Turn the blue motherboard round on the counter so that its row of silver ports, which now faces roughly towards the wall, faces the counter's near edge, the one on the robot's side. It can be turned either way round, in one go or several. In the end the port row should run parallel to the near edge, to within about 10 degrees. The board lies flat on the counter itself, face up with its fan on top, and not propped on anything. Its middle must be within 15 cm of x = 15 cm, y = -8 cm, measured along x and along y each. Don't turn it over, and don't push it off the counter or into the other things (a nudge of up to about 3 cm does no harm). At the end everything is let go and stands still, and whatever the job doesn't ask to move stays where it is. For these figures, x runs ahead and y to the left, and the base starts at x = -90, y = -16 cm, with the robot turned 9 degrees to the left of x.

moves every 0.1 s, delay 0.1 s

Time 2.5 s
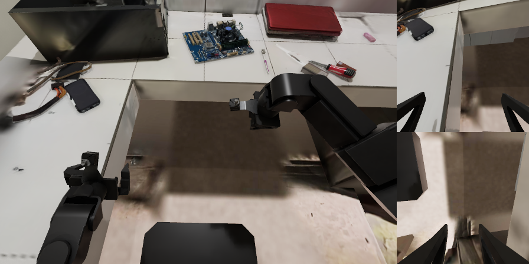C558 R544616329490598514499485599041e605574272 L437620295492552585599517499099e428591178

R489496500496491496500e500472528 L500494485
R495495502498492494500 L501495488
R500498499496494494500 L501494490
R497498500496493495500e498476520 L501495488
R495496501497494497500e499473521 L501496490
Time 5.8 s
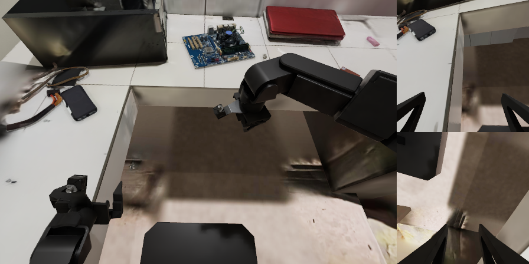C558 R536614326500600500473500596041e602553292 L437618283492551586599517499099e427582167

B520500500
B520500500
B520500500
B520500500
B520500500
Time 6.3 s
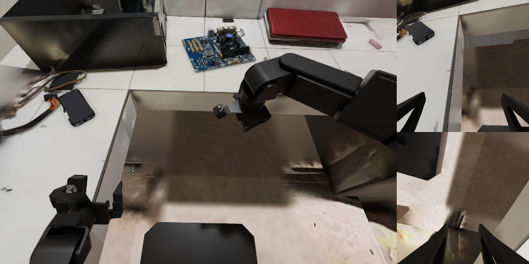C558 R536614326500600500473500596041e602553292 L437618283492551586599517499099e427582167

B520500500
B520500500
B520500500
B520500500
B520500500
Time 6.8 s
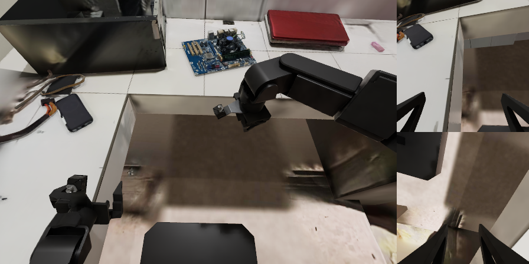C558 R536614326500600500473500596041e602553292 L437618283492551586599517499099e427582167

B520500501
B520500500
B520500500
B520500500
B520500500
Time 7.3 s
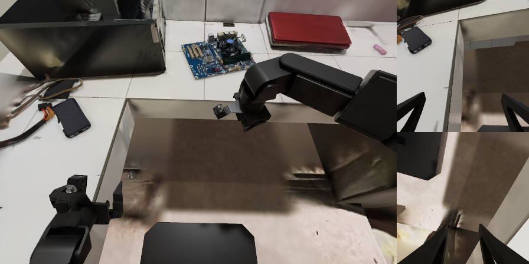C558 R536614326500600500473500596041e602553292 L437618283492551586599517499099e427582167

B520500500
B520500500
B520500500
B520500500
B520500500
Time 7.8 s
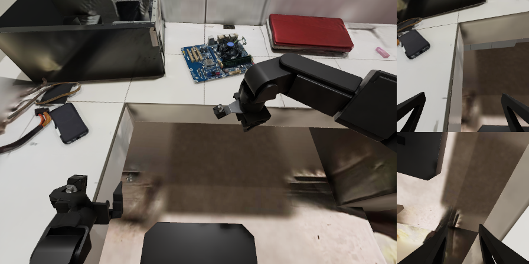C558 R536614326500600500473500596041e602553292 L437618283492551586599517499099e427582167

B520500500
B520500500
B521500500
B520500500
B521500500
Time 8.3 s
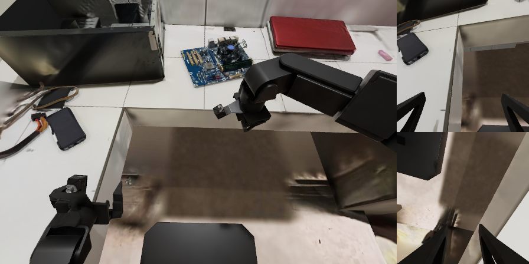C558 R536614326500600500473500596041e602553292 L437618283492551586599517499099e427582167

B520500500
B520500500
B520500500
B520500500
B520500500
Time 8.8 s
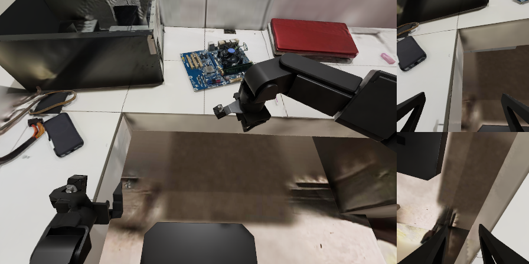C558 R536614326500600500473500596041e602553292 L437618283492551586599517499099e427582167

B520500500
B520500500
B520500500
B520500500
B520500500
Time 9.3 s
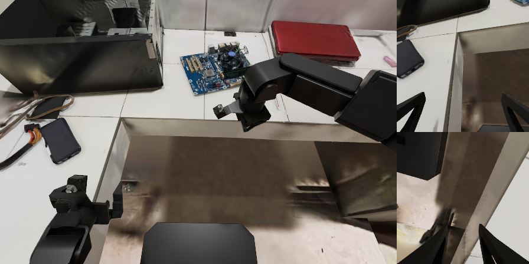C558 R536614326500600500473500596041e602553292 L437618283492551586599517499099e427582167

B520500500
B520500500
B520500500
B520500500
B520500500
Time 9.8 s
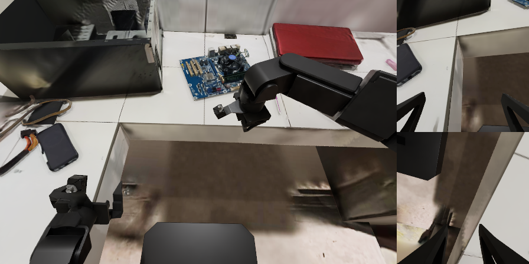C558 R536614326500600500473500596041e602553292 L437618283492551586599517499099e427582167

B520500500
B520500500
B520500500
B520500500
B520500500
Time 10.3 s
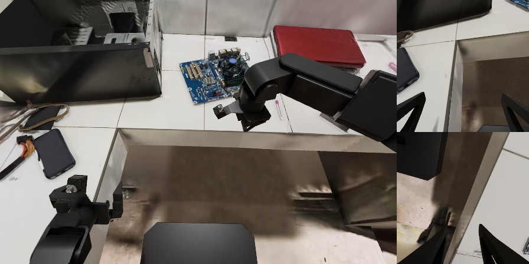C558 R536614326500600500473500596041e602553292 L437618283492551586599517499099e427582167

B520500500
B521500500
B521500500
B521500500
B520500500
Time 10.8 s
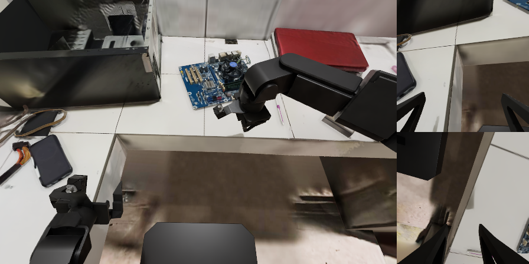C558 R536614326500600500473500596041e602553292 L437618283492551586599517499099e427582166

B520500500
B520500500
B520500500
B520500500
B520500500
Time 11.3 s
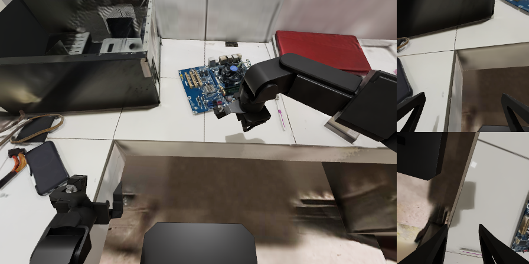C558 R536614326500600500473500596041e602553292 L437618283492551586599517499099e427582167

B520500500
B520500500
B520500500
B520500500
B520500500
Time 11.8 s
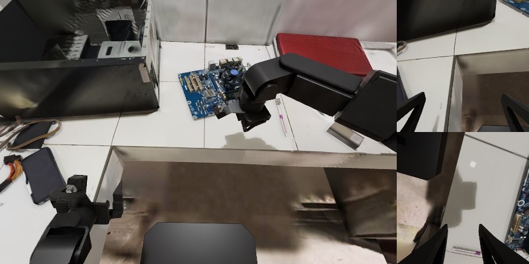C558 R536614326500600500473500596041e602553292 L437618283492551586599517499099e427582167

B520500500
B520500500
B520500500
B520500500
B520500500
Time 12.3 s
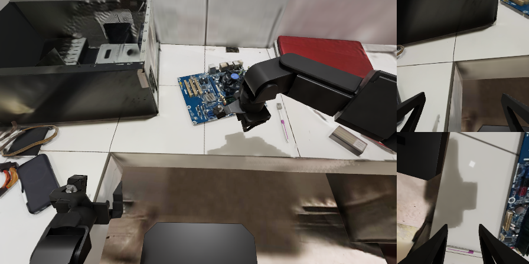C558 R536614326500600500473500596041e602553292 L437618283492551586599517499099e427582167

B520500500
B520500500
B520500500
B520500500
B520500500
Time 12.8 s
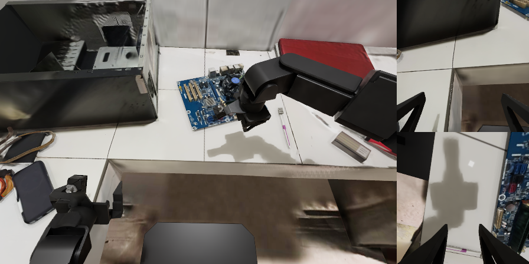C558 R536614326500600500473500596041e602553292 L437618283492551586599517499099e427582167

B520500500
B520500500
B520500500
B520500500
B520500500
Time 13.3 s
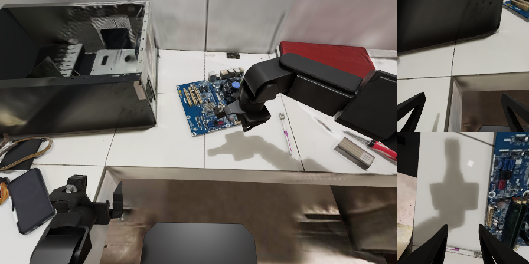C558 R536614326500600500473500596041e602553292 L437618283492551586599517499099e427582167

B520500500
B520500500
B520500500
B520500500
B520500500
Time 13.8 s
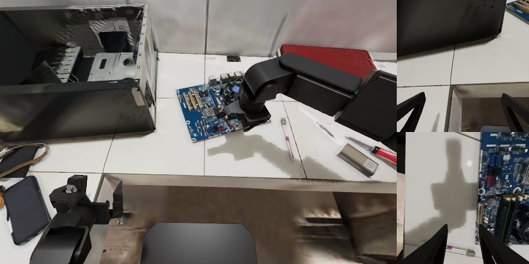C558 R536614326500600500473500596041e602553292 L437618283492551586599517499099e427582167

B520500500
B520500500
B520500500
B520500500
B520500500
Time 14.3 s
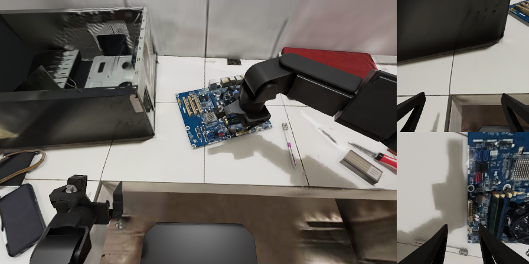C558 R536614326500600500473500596041e602553292 L437618283492551586599517499099e427582167

B520500500
B520500500
B520500500
B520500500
B520500500
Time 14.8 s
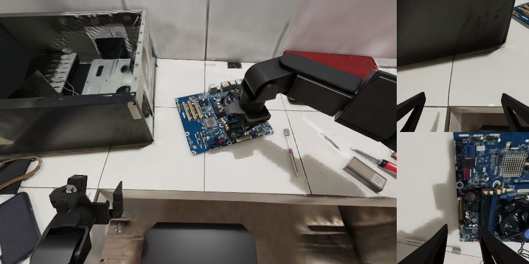C558 R536614326500600500473500596041e602553292 L437618283492551586599517499099e427582167

B520500500
B520500500
B521500500
B516500500
B511500500
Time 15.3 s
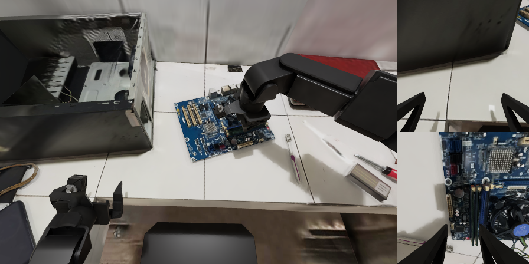C558 R536614326500600500473500596041e602553291 L437618283492551586599517499099e427582166

B506500500
hold
hold
hold
R499503502
R498505503500499500500
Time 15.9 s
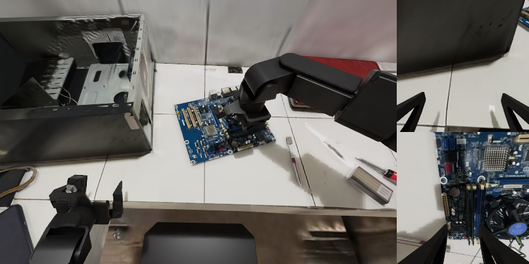C558 R536614326500600500473500596041e602552292 L437618283492551586599517499099e427582167

R498506503e496488508
R497507504e495485510
R501505507502498497500
R499505505
R497508502
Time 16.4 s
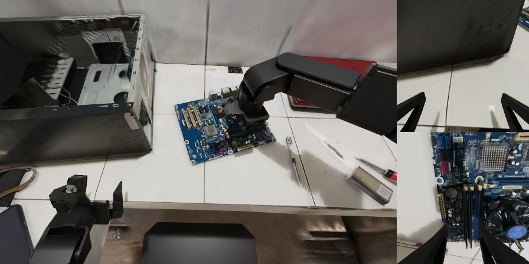C558 R537616328500600500473500596041e601548294 L437618283492551586599517499099e427582167

R494508502e492492508
R494508501e492491509
R498505504
R496506505
R494505504
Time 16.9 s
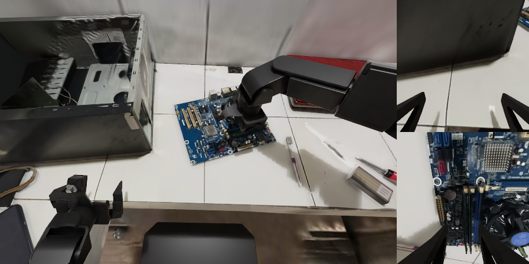C558 R536620328500600500472500596041e599547296 L437618283492551586599517499099e427582167

R494507502
R495509501
R495509500e493501503
R495510499e493502503
R497510499500498499500
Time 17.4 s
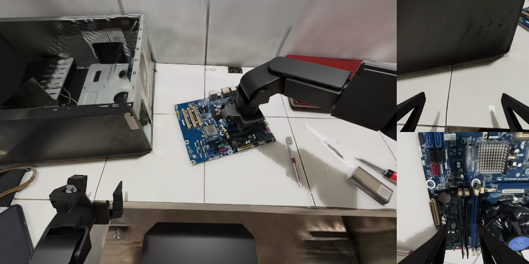C558 R536623329500600500472500596041e598547297 L437618283492551586599517499099e427582167

R496508500
R496509498
R495510498
R495511497
R495513495
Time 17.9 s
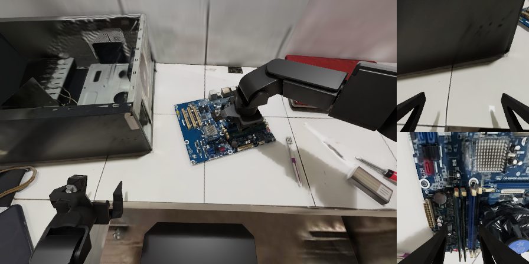C558 R536624331500600502472498596041e597548297 L437618283492551586599517499099e427582167

R496514494
R496513494
R496513494
R496514494
R496514494
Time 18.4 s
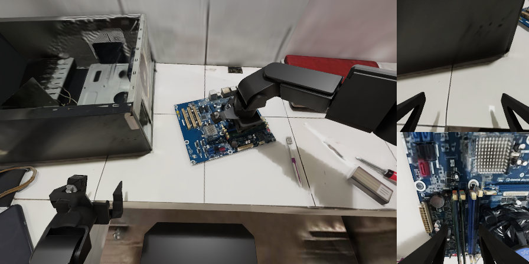C558 R536627331500600502472498596041e596549297 L437618283492551586599517499099e427582167

R496514494
R496514494
R496513493
R496510493
R496508494
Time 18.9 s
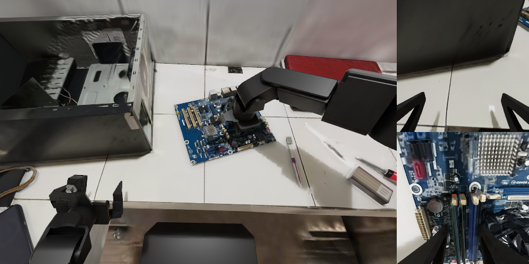C558 R536630331500600502472498596041e595551297 L437618283492551586599517499099e427582167

R496507495
R496507495
R496507494
R497505494
R499503497
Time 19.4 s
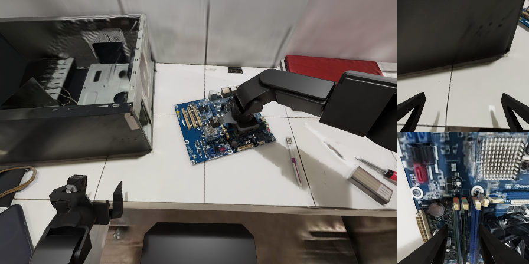C558 R535631330500600501472499596041e594551297 L437618283492551586599517499099e427582167

hold
hold
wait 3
R500500500499500500460
R500500500500500500460
R499500501500500500476
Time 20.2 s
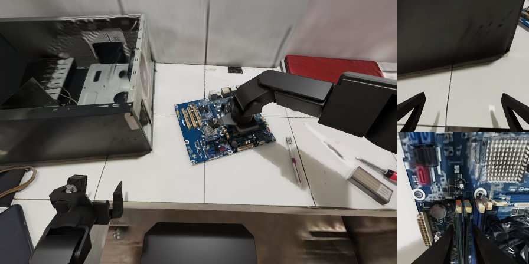C558 R535632329500600500470500596014e594552297 L437618283492551586599517499099e427582167

R499500500500500500488
R500500500500500500488
R500500500500500500488
R500495500
R500490500
R500483501
R500479501
R500482505
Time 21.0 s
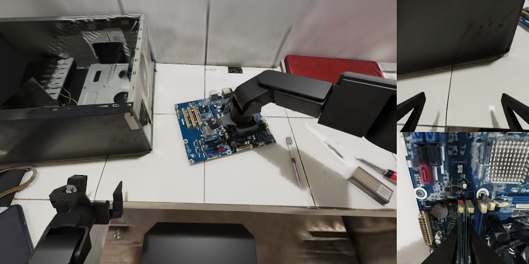C558 R534630328501600498472502596013e594552297 L437618283492551586599517499099e427582167

R502485508
R502487508
R502487508
R502487508
R501487509
R500488509
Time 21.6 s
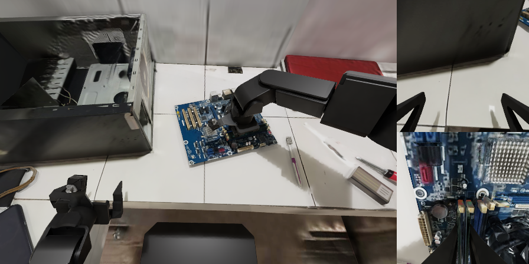C558 R535629327501600497470503595013e595551297 L437618283492551586599517499099e427582167

R498490508
R497492506
R498495504
R498497502
R499497502
